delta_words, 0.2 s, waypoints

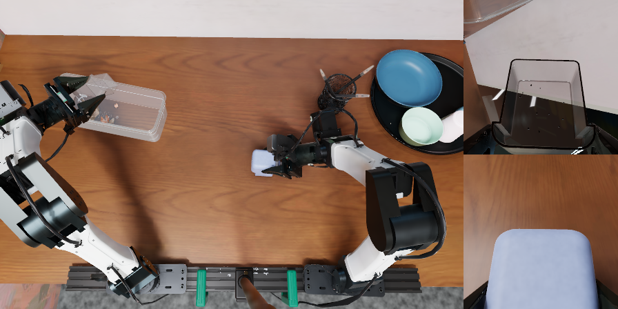R 105 836 273, -82 57 4, 6 2 100, 57. L -340 694 415, 69 22 69, -66 -18 72, 56. Camera 895, 1 94 33, 100 -1 0

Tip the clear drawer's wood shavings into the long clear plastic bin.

R right 0 tipaway 0 close 41 L right 4 up 15 near 4 tipaway 8 cw 2 tipleft 7 close 41
